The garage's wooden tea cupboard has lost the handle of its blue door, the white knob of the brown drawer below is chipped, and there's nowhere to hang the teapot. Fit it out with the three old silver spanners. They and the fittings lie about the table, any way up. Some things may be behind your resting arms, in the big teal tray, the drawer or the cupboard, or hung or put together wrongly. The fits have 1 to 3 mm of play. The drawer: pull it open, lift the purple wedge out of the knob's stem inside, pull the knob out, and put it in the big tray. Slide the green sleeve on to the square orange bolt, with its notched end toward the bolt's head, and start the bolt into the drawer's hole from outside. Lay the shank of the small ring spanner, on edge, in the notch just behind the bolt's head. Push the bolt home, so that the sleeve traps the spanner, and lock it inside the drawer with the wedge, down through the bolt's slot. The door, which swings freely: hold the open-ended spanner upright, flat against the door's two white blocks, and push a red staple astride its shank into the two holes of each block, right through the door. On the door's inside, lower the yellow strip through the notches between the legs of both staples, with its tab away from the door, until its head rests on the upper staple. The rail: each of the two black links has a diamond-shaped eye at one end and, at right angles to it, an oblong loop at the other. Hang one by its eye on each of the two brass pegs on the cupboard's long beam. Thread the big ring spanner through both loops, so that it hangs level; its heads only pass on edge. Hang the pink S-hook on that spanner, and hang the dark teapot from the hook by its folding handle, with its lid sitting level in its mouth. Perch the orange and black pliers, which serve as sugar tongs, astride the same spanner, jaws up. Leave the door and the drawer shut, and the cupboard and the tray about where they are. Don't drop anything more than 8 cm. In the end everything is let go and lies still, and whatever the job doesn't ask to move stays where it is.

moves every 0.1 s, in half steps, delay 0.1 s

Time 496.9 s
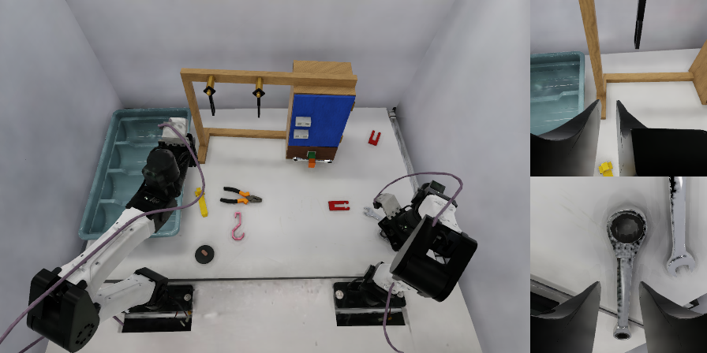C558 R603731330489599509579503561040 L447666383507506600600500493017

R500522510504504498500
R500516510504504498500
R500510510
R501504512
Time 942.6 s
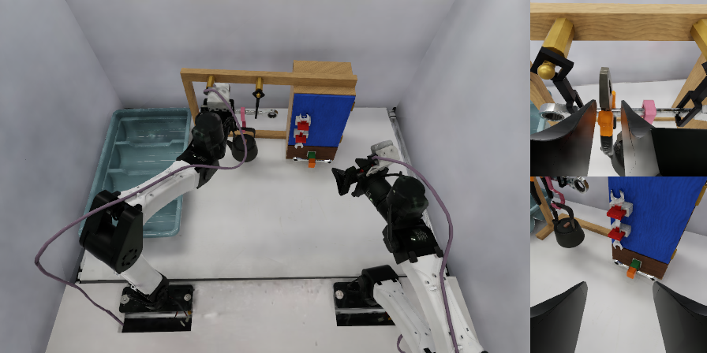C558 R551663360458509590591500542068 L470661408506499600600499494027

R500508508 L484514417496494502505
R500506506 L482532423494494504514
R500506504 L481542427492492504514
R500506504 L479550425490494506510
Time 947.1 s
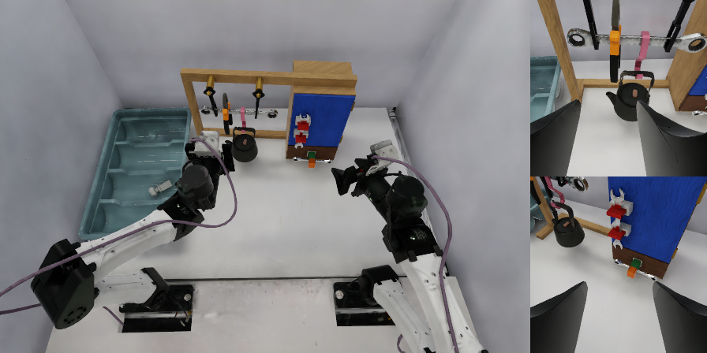C558 R551664360458509590591500542068 L466666378505498600600498495059

R502504506 L498512498
R500504504 L498508498
R500504504 L500506498
R500504504 L500506500
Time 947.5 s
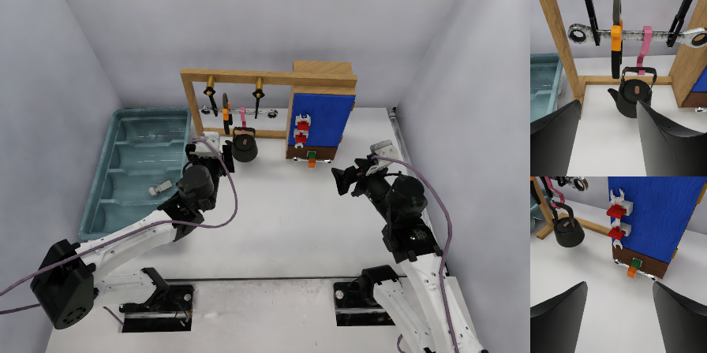C558 R551664360458509590591500542068 L466667377504499600600499496059

R502504506 L498506500
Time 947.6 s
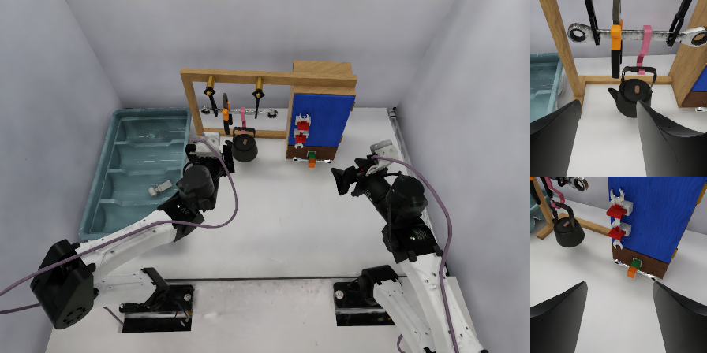C558 R551664360458509590591500542068 L466667377504499600600499496059

done
